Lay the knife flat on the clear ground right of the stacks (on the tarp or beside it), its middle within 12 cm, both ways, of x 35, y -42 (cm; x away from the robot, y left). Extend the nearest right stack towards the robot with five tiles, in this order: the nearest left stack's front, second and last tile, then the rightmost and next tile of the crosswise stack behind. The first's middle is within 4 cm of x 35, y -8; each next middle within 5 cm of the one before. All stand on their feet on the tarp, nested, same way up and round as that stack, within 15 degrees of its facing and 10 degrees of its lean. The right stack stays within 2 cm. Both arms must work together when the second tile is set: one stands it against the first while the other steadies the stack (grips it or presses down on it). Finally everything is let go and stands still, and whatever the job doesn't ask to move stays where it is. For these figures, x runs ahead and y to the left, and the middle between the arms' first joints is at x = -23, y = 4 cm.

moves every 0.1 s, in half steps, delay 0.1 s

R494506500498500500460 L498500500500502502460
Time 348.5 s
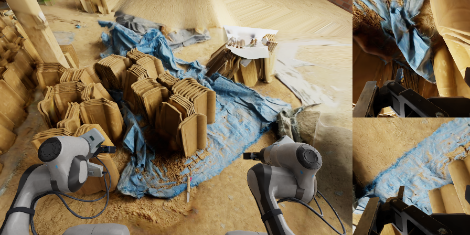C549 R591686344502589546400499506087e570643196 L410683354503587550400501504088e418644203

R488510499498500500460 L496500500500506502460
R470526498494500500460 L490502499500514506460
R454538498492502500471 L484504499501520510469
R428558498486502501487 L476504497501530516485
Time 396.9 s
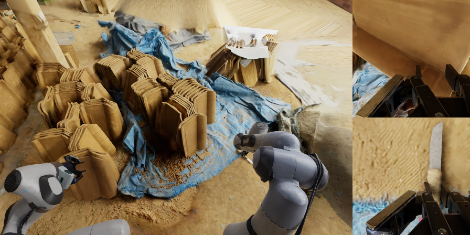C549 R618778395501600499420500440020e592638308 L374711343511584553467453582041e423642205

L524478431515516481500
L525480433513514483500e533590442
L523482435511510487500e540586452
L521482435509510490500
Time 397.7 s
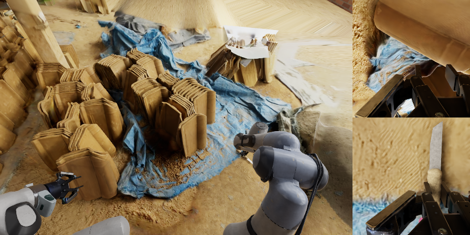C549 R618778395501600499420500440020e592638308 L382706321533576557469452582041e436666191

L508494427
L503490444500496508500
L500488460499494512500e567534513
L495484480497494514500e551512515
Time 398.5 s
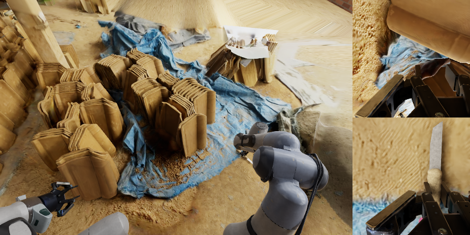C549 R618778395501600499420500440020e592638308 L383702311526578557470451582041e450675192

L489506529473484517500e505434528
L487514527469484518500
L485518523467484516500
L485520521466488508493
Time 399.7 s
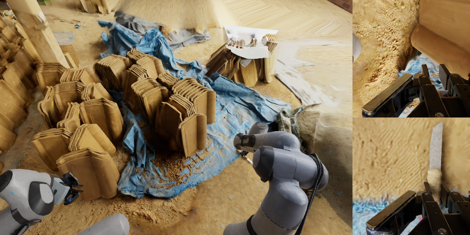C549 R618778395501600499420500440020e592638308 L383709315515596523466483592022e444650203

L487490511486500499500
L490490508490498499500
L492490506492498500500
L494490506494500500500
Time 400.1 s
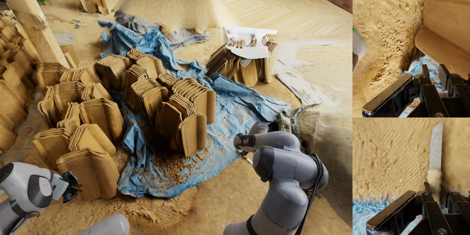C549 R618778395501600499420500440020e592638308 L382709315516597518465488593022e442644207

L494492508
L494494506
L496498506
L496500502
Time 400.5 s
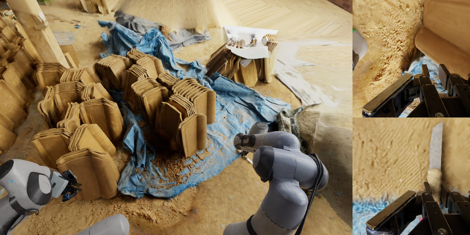C549 R618778395501600499420500440020e592638308 L382707316516597516466490593022e441643208

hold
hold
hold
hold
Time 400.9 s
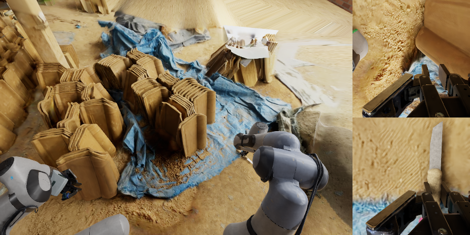C549 R618778395501600499420500440020e592638308 L381707317517597515466491593022e439641209

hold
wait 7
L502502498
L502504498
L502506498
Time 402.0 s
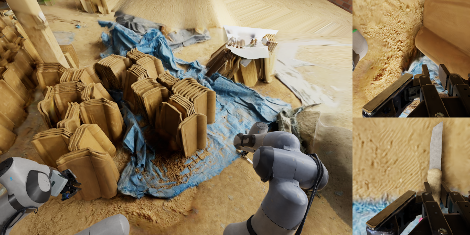C549 R618778395501600499420500440020e592638308 L381707316516597516466491593022e440642208

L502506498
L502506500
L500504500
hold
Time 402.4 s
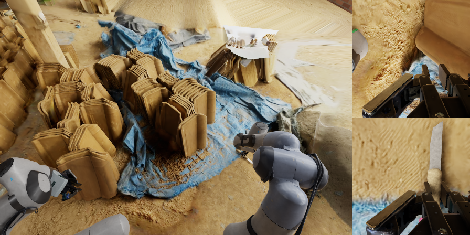C549 R618778395501600499420500440020e592638308 L382707316516597515465491593022e440642208

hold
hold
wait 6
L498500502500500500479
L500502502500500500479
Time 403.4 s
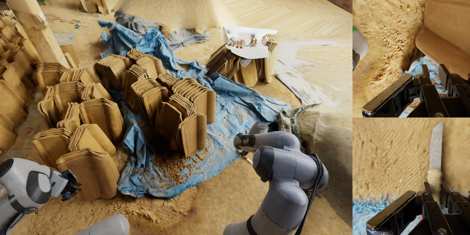C549 R618778395501600499420500440020e592638308 L381707316516597516465491593022e440642208

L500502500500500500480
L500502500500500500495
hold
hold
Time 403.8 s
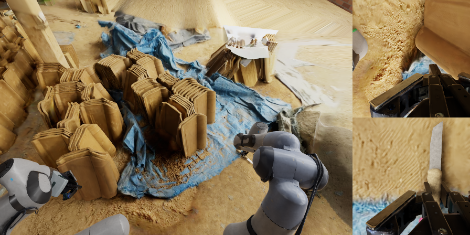C549 R618778395501600499420500440020e592638308 L381708316516597516465491593001e440642208

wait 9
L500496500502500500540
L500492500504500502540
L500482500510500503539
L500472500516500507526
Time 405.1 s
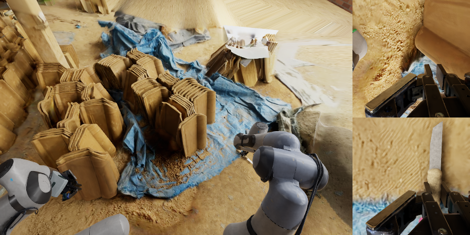C549 R618778395501600499420500440020e592638308 L381707316516597517465489593027e441643207

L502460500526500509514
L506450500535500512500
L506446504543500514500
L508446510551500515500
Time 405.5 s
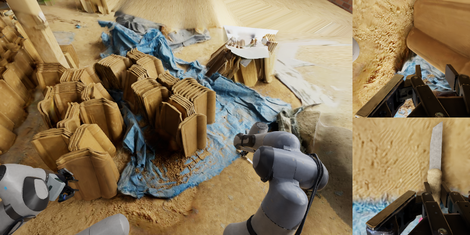C549 R618778395501600499420500440020e592638308 L380701317510595529467475591041e444651203

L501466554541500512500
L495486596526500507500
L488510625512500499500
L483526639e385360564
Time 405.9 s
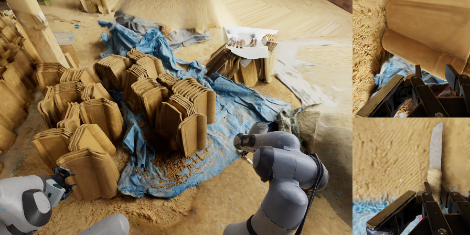C549 R618778395501600499420500440020e592638308 L378696323503588548469456584041e446658198

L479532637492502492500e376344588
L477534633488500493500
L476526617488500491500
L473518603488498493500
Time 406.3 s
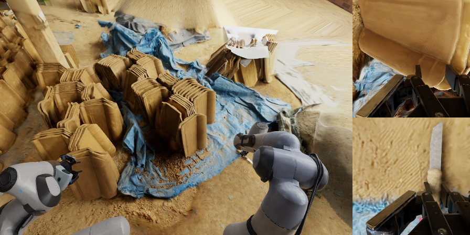C549 R618778395501600499420500440020e592638308 L376701343503587549471454584041e433643206

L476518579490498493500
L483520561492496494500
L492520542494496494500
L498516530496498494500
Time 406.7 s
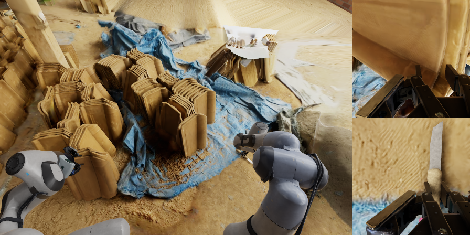C549 R618778395501600499420500440020e592638308 L372704351503588547470456585041e426633215

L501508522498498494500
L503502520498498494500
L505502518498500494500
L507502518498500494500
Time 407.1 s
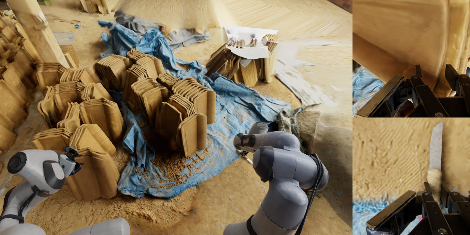C549 R618778395501600499420500440020e592638308 L372705351503588547469456585041e425632217

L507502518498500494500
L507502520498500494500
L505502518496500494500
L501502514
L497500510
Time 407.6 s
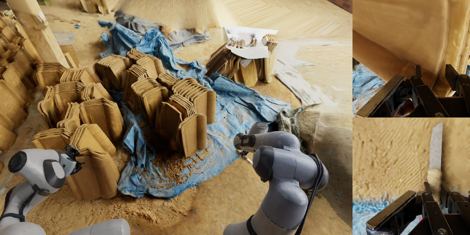C549 R618778395501600499420500440020e592638308 L373705353505588547469457585041e424631218

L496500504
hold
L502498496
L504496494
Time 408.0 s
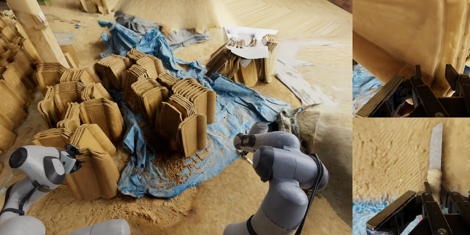C549 R618778395501600499420500440020e592638308 L372706354505589545468459585041e422629220

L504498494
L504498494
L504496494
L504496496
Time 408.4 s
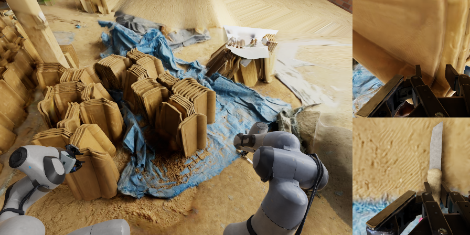C549 R618778395501600499420500440020e592638308 L372706354506589545468459586041e422629220

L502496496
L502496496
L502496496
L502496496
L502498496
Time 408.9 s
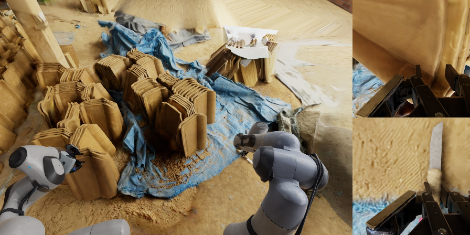C549 R618778395501600499420500440020e592638308 L372705354506589545468459585041e422629220

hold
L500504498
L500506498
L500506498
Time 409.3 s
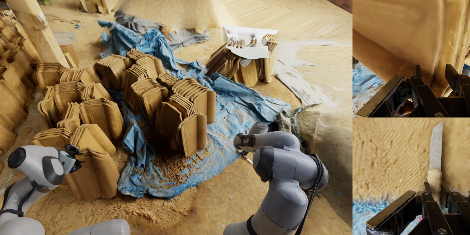C549 R618778395501600499420500440020e592638308 L373705354506589545468459585041e423630219

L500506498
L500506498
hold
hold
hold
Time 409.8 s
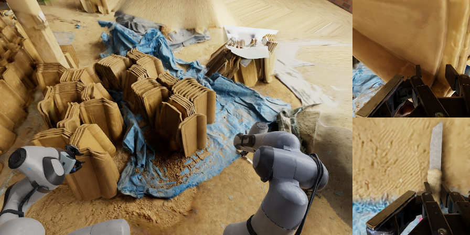C549 R618778395501600499420500440020e592638308 L373705353506589545468459585041e423630219

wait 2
L498506502508504506500
L498516502516506509500
L498524502521506511500
L500528502520506509500
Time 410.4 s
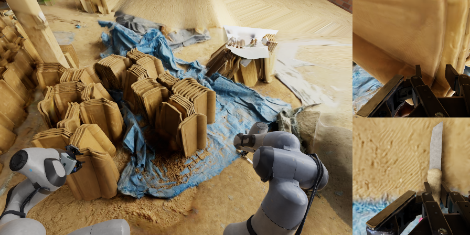C549 R618778395501600499420500440020e592638308 L372706354504587548469455584041e423630219

L502526502518506509500
L502520504518506507500
L504518506512506505500
L504520506508506504500
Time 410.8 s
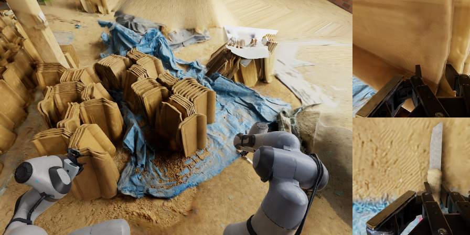C549 R618778395501600499420500440020e592638308 L371711354501582557471446579041e423632216

L504520506504506502500
L504518508502506502500
L504518508500506500500
L506522506500506500500
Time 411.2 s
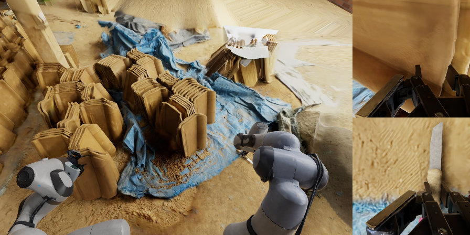C549 R618778395501600499420500440020e592638308 L371712354500581558471444578041e422633215

L506526504
L506526504
L506526504
L506526504498506500500
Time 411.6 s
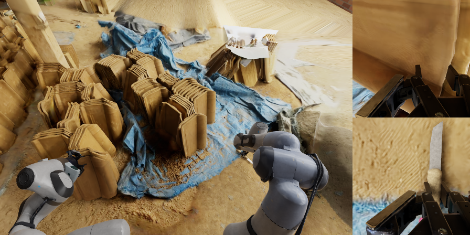C549 R618778395501600499420500440020e592638308 L371712354500581559472444577041e422633214

L506526504496506500500
L506526504496506500500
L506526504496506500500
L506526504496506500500
L506526504496506500500
L508530500496506500500
L508532496494506500500
L509530488494506498500
L511526479492506498500
L514518465488506499500
L518512451486506497500
L522504427488508493500
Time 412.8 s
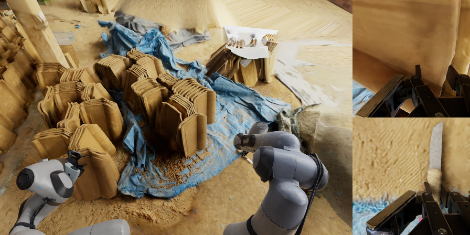C549 R618778395501600499420500440020e592638308 L372712353501581559472444578041e424635212

L525498411488510491500
L527496398493512486500
L525498393495516484500
L521502395499516484500
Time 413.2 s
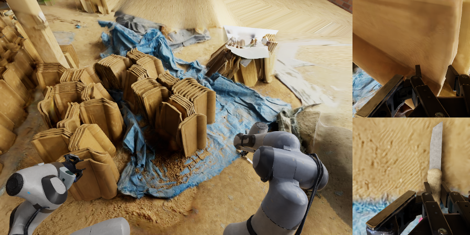C549 R618778395501600499420500440020e592638309 L375708345507582557471447580041e429642206

L519508397501514484500
L515512399499510490500
L513514401498508494500
L511516401496506498500
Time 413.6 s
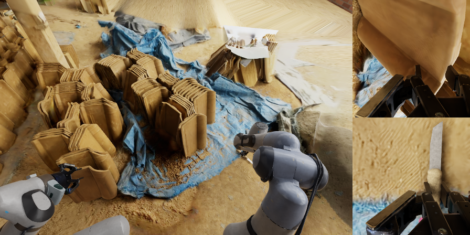C549 R618778395501600499420500440020e592638309 L378705330519578559471447580041e439656197

L513516403496506498500
L513520403496506498500e575582488
L515522405496506498500
L512514425492502504500
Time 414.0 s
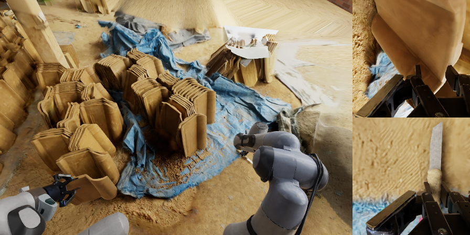C549 R618778395501600499420500440020e592638309 L380704319522577559471447580041e449666195

L511508443491498512500
L508498470489496517500
L501490488489492521500e545522518
L494492504483488521500e533494520
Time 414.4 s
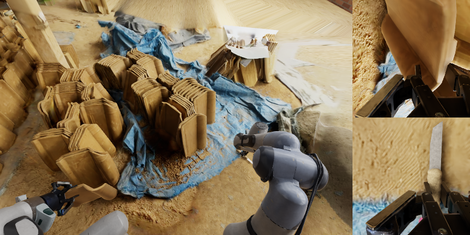C549 R618778395501600499420500440020e592638309 L381703312519579558472447580041e457673196

L491494516479486519500
L489502527473486513500
L488508531470488508500
L489510527474492501500
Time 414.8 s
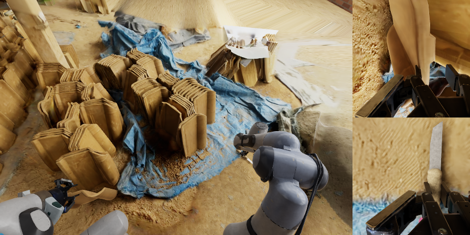C549 R618778395501600499420500440020e592638309 L381703313506587549472454585041e459671198

L489514525472498493493
L489512521469500488493
L487506517471500487493
L485504515465500488493
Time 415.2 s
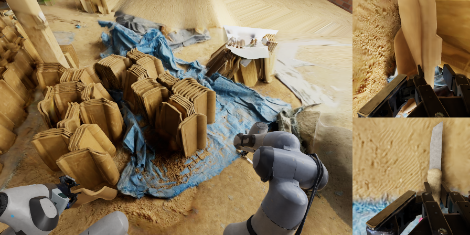C549 R618778395501600499420500440020e592638309 L382707315507591540470463588034e456663200

L487504511461500486494
L487502511459500486488
L487500511461500486494
L487496511471500489491
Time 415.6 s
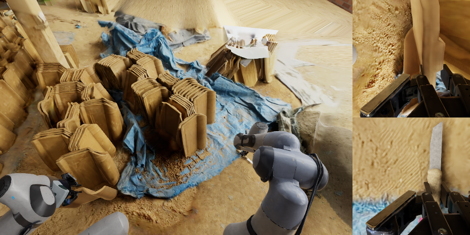C549 R618778395501600499420500440020e592638309 L381709315512596527468478592025e450651205

L487492511480500493500
L488490509488500497500
L492488506492500498500
L494488506494500498500
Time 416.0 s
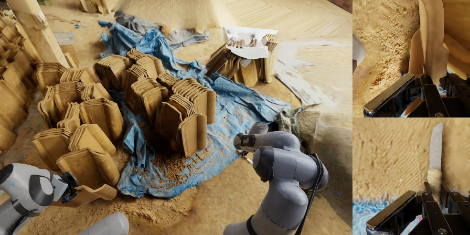C549 R618778395501600499420500440020e592638309 L380710316515597519468487594019e446643210

L494486506494500498500
L494488506494500498500
L494492506
L496496506
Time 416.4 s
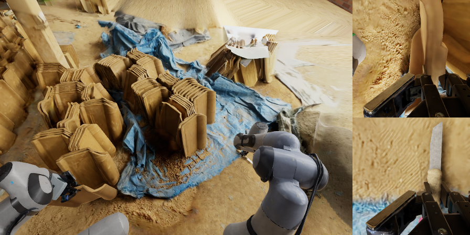C549 R618778395501600499420500440020e592638309 L380708316515597518468488594019e445642211

L498500504
L500502500500500500482
L500502498502500500482
L502502498502500500483
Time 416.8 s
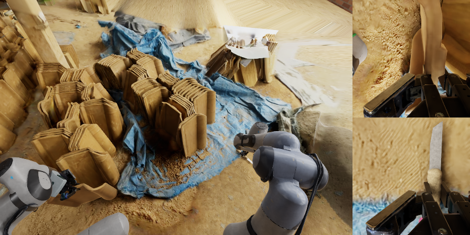C549 R618778395501600499420500440020e592638309 L379708317516598515468490594009e443639213

L502502498502500500492
L502502498502500500492
L502502498502500500492
hold
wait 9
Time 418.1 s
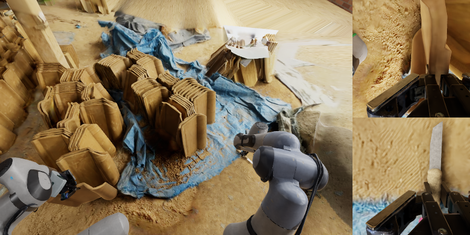C549 R618778395501600499420500440020e592638309 L379708317516597516468490594009e444639212

hold
hold
hold
hold
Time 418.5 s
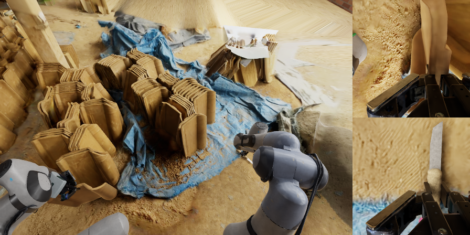C549 R618778395501600499420500440020e592638309 L379708316516597516467489594009e444640212

hold
L500492502
L500484504
L500460506498502500492
L501434510496502500492
L500398508492500498492
L499364510488500499491
L503320514482496497491
L505290520476492497491
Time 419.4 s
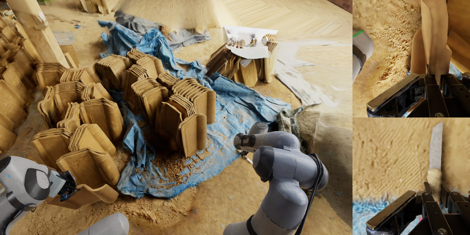C549 R618778395501600499420500440020e592638309 L382702313518598511469496595009e444639213

L548312542480488499491e452446548
L591350561484484499491e464460536
L630398577488482499491
L650430580490480499492
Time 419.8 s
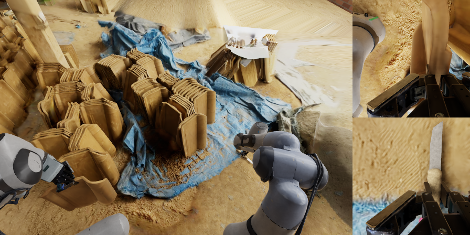C549 R618778395501600499420500440020e592638309 L391685316519598504464504593009e442636216

L658444574490480499491
L658448568492480500491
L655450564492480500492
L655450564494478500492e485480521
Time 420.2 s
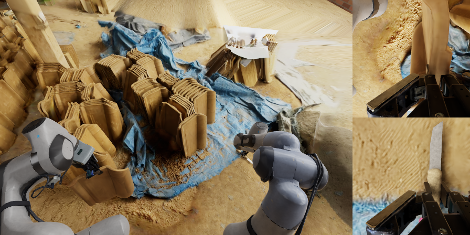C549 R618778395501600499420500440020e592638309 L419684327521598499455510589009e443636217

L656450568496478500492e479474527
L658448574496480500492
L662450580498482500491
L666452584498482498492
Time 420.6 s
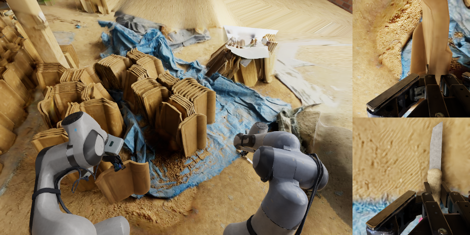C549 R618778395501600499420500440020e592638309 L442686333520598499446512583009e444635218

L669458586498484498492
L671460585498484496492
L672462583498486494492e479442589
L676462583498486494491e477440597
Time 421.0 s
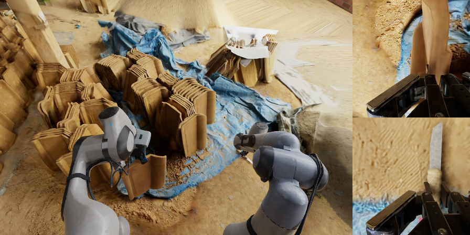C549 R618778395501600499420500440020e592638309 L462689341518598499440511579009e445632223

L681460585498486492492
L685460589497486490492
L683460599497490488492
L680460609497492488492
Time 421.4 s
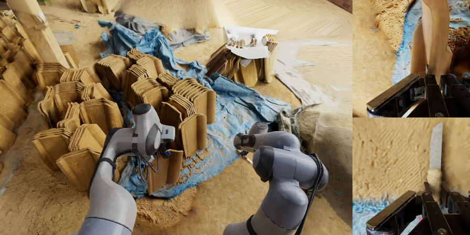C549 R618778395501600499420500440020e592638309 L488694351516599501434510574009e445626236

L673460623497494488492
L663458634497496488492
L657454642497498488492
L647448637497500486492
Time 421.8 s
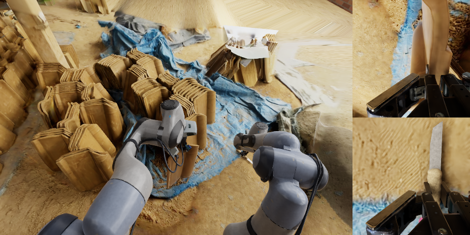C549 R618778395501600499420500440020e592638309 L509700364512599501431507572009e442621259

L626434620497500478491
L632430623494498470492
L637438633492496470492e437580758
L616458644495494476492
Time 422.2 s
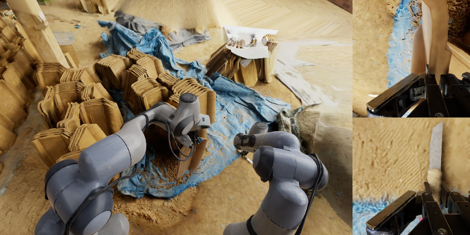C549 R618778395501600499420500440020e592638309 L522701374512599502433506574009e432621287

L593476643493494482492
L553480633495492488492
L520472625500492492492
L504458608502492492492
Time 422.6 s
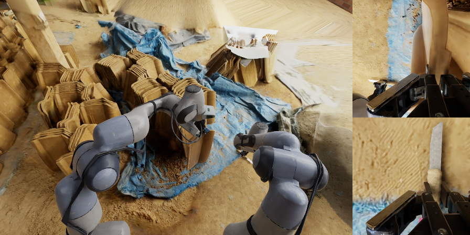C549 R618778395501600499420500440020e592638309 L533706391518598498434514574009e430632312

L499450592504492494491
L504446570506496494492
L511450554506498494492
L518450537504498494492
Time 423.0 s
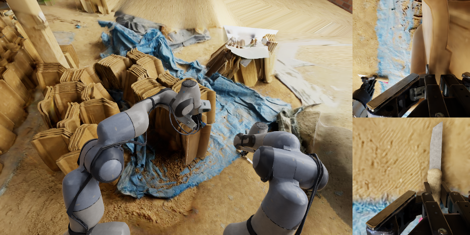C549 R618778395501600499420500440020e592638309 L529708402519598498432514572009e431638319

L521450527504498494492
L521450525504498496492
L519448525504498496492
L517448527506498494492
